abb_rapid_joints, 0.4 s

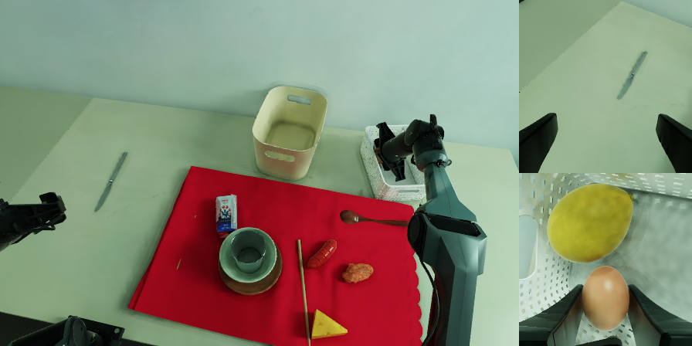R joints -2 154 -141 10 58 58, 613 -290 31, 43 13 -89, -79 -41 -45, 41. L joints 34 42 -31 0 37 0, 188 424 218, 62 41 -67, 56 -83 1, 99. Camera 5 -45 694, 59 11 -80, 18 -98 0
T_ROB_R: MoveAbsJ [-1.7,153.9,-140.8,10.0,57.6,58.4], vmax, fine, tool0;
T_ROB_R: g_MoveTo 40.8;
T_ROB_L: MoveAbsJ [34.0,42.3,-30.8,-0.5,37.1,0.1], vmax, fine, tool0;
T_ROB_L: g_MoveTo 98.7;

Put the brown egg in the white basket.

T_ROB_R: MoveAbsJ [-1.7,153.6,-140.6,10.0,57.3,58.1], vmax, fine, tool0;
T_ROB_R: g_MoveTo 36.9;
T_ROB_L: g_MoveTo 99.6;
